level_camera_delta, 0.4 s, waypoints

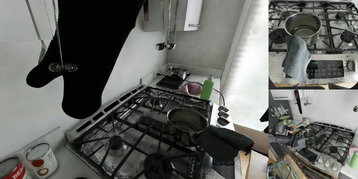R 461 310 330, -64 63 44, 55 -3 84, 61. Camera 508, -1 43 90, 100 2 0

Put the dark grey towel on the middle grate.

R509541468529512516497
